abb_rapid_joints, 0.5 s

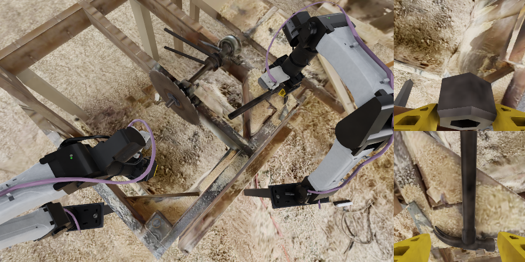R joints 8 117 108 -83 -5 -110, 376 -334 134, -6 8 -99, 89 46 -1, 58. L joints -59 80 59 -49 8 -36, 137 128 120, 5 -35 -93, -42 -86 30, 45. Camera 55 6 722, 29 -8 -96, -10 -99 5
T_ROB_R: MoveAbsJ [7.7,116.9,108.0,-83.5,-5.2,-109.6], vmax, fine, tool0;
T_ROB_R: g_MoveTo 58.1;
T_ROB_L: MoveAbsJ [-58.9,80.0,58.9,-49.4,7.9,-35.8], vmax, fine, tool0;
T_ROB_L: g_MoveTo 44.9;

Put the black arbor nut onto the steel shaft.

T_ROB_L: MoveAbsJ [-51.4,83.3,54.8,-32.0,2.2,-14.0], vmax, fine, tool0;
T_ROB_L: g_MoveTo 4.0;
